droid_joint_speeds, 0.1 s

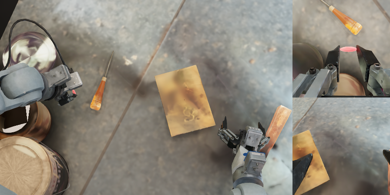R joints -90 69 23 115 21 -28 7, 427 -208 238, 81 12 -57, 14 -99 -1, 101. L joints 23 -11 48 -111 -52 41 5, 355 320 203, 26 -15 -95, -73 -68 -9, 24. Camera 136 3 1329, 24 8 -97, 31 -95 0

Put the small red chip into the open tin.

[0.00, 0.00, 0.00, 0.00, 0.00, 0.00, 0.00, 0.00, -0.10, 0.30, 0.06, -0.06, 0.59, -0.10, 0.64, 0.80]
